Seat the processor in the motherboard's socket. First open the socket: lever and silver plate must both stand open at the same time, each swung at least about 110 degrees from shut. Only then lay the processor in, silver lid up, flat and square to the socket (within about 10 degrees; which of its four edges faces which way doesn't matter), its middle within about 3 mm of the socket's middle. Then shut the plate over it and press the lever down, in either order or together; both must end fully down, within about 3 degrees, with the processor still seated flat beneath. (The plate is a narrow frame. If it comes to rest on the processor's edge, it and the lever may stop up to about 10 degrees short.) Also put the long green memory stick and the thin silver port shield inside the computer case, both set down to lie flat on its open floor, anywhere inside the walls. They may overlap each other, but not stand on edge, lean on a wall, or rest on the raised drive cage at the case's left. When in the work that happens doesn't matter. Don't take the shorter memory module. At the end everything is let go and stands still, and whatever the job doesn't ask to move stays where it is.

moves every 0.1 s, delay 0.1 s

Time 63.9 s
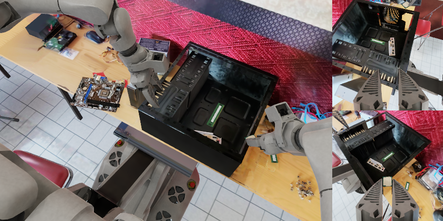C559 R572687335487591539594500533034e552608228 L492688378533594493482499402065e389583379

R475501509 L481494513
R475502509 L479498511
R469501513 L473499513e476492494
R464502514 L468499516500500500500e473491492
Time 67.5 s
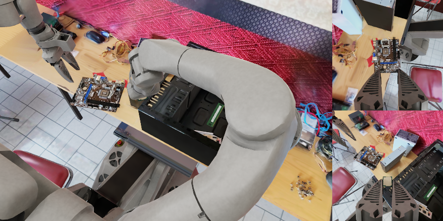C559 R475688381488591538595500531034e540583293 L398706419519598496482500402061e335594358

R472503513 L481507511
R473503514500501502500e487512521 L494498509
R468503517499502502500e483516524 L500498503
R463506519499502503500 L501499501e504492502
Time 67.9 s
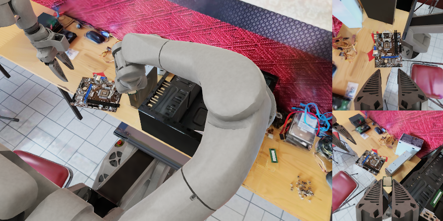C559 R465689388488591540596500529034e533584302 L392709422518598496482500402061e334594358

R472506512 L501499501e505491502
R472504513500502502500 L502495504
R468503518500503502500 L503497502
R463504521500503502500 L501501499
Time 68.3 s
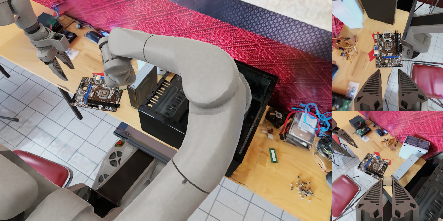C559 R456691393488591539596501527034e527588309 L392708423518598497482501402061e335592358

R472504514e482518517 L500501499
R471504514500502502500e483521516
R469507516499502502500 Le505490502
R463507518499502503500 Le506489503
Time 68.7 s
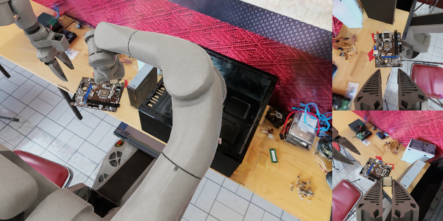C559 R445692402488591541597502523034e517594317 L392709422518598496482500402061e335592358

R471504511 L500497503
R472506511500503502500
R469509516500504502500
R462510519500504502500e465529514
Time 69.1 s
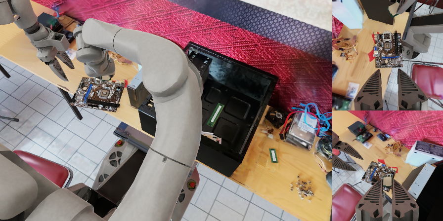C559 R436694409489590541598503519034e507599322 L392708422518598497482500402061e336590359

R471508512500503502500e475525509 Le505492502
R479521506500506501500 Le505492502
R485529508502510500500 L500498503
R483536508502511500500
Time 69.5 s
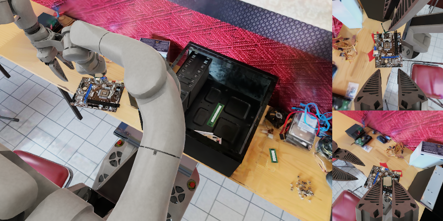C559 R428699415492590544599503511034e497607325 L392709422518598497482500402061e337588359

R486524503500507501500
R491526500500507500500e487526501
R497533501502511499500e487532499
R494540499502512500500
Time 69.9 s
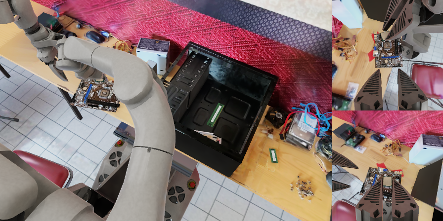C559 R426710418500589547600501499034e490616326 L392709422518598497482500402061e338588359

R494529498501508500500
R495524498501506500500
R497524500501506500500
R497524499501505500500 Le503495501
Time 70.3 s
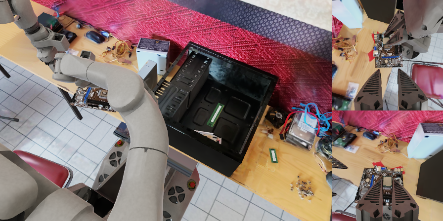C559 R426721418506587548599500487034e485626325 L392709422518598497482500402061e338587359

R496520499501504500500 Le503495501
R494516497500504501500 L499498501
R494515496499502502500
R494514495
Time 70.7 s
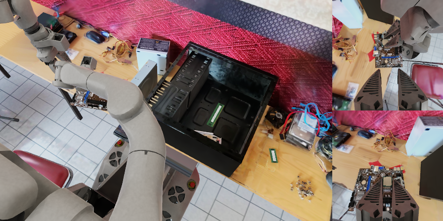C559 R426727419510586550598499482034e482635323 L392709422518598497482500402061e338587359

R496509498
R497508498
R496508498e495511496
R496507498
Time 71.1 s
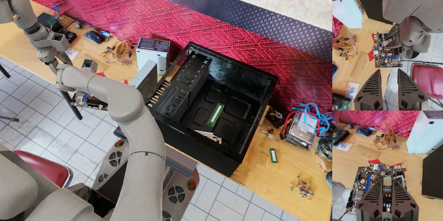C559 R426730418510586549598499482034e481638322 L392709422518598497482500402061e338587359

R496508497
R498506499
R497504499
R497503498e496506498
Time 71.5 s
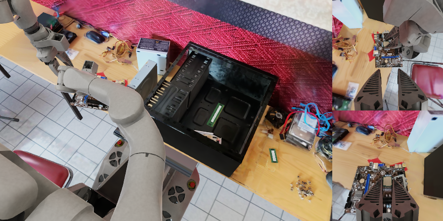C559 R426732418509587549598500482034e480641321 L392709422518598497482500402061e338587359

R497502498e496506498
R496502497
R496501498
R496500499
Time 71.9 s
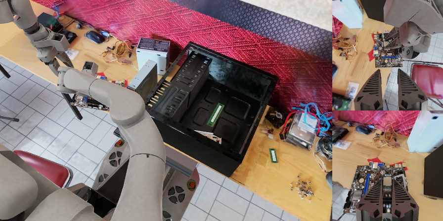C559 R426733418510587549598499482034e480642321 L392709422518598497482500402061e338587359

R496500499
R497500499
hold
hold
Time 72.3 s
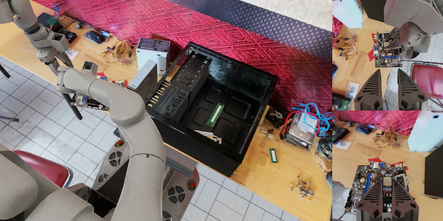C559 R425733418509587549598500482034e480642321 L392709422518598497482500402061e338587359

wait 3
R500502499
R500504499
R500505499
R501505500
R502506500
R502504500
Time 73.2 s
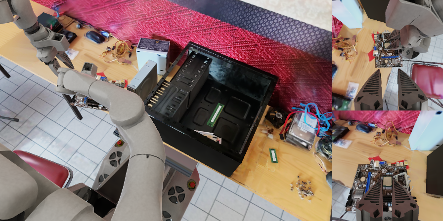C559 R424734417508587549598500482034e480643320 L392709422518598497482500402061e338587359

R502502501
R502501501
R502501501
R502501501
R502501501
hold
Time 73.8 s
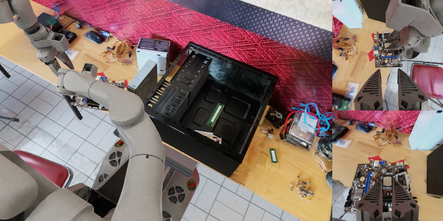C559 R425735417509587549598500482034e480643320 L392709422518598497482500402061e338587359

hold
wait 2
R500500500500500500514
R500500500500500500510
R500500500500500500506
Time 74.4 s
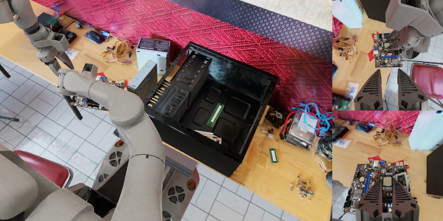C559 R425735417509587549598500482040e480643320 L392709422518598497482500402061e338587359

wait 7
R500498500
R500497500
R500495500
R501494500
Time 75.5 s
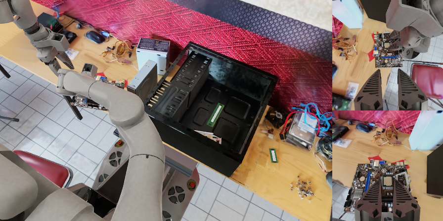C559 R425735417509587549598500482044e480643320 L392709422518598497482500402061e338587359

R501480501
R500467501e510467511
R502459503500496500500
R502456503500491501500
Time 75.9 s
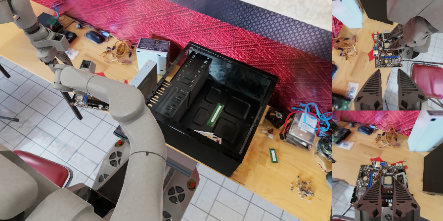C559 R424728416508587548599500483044e483636323 L392709422518598497482500402061e338587359

R501460501498490502500
R502462500498490502500
R501460499498489502500e517462504
R500460498497488502500e515460503
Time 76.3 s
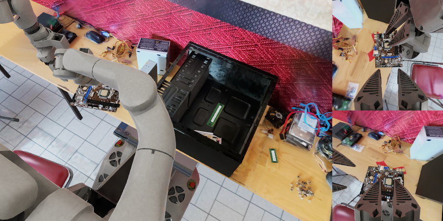C559 R423713416499589546600503497044e490625325 L392709422518598497482500402061e338587359

R510460496498488500500
R515462491498489501500
R515464488498490501500
R521474485499492500500
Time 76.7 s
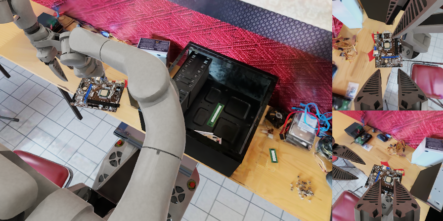C559 R426700413490590542599505513044e499612325 L392709422518598497482500402061e338587359

R526482481500494500500 Le503497502
R530486480500495500500e536475487 Le503497502
R531487481500496499500e534474485
R534489481 Le503497502
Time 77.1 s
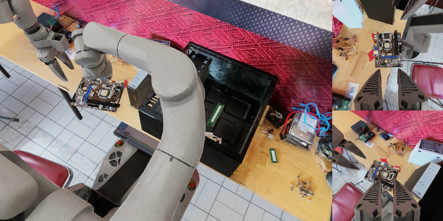C559 R436694405487591540597505522043e512605321 L392709422518598497482500402061e338587359

R532490480500498499500 Le503497502
R533492480500497499500 L514502498500500501500e509495507
R534493479500497498500 L527503495e516492512
R534493479500497498500e528485477 L529508489499501503500
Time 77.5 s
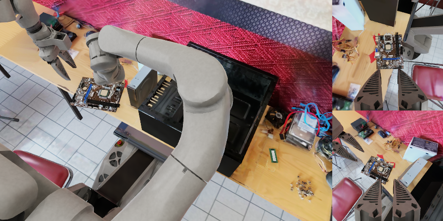C559 R448692396487591539597503526043e524599314 L397708423519598498482501402061e340585360

R533493479501497499500e528486475 L529509489499500503494
R533491479501497499500 L529509489499500503494
R532492478 L528509489e520499514
R532493478501498499500 L529508490e520500514
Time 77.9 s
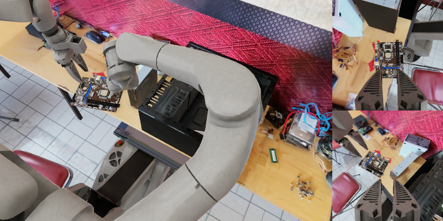C559 R460690388486591539595502530043e535595305 L410709420517599498482501402055e349582366

R531494477502498499500 L529510489
R531494476502498500500 L529509490500500502500
R530495475503499500509 L530508491500501503495
R530496474504499501509 L530507490500501503495
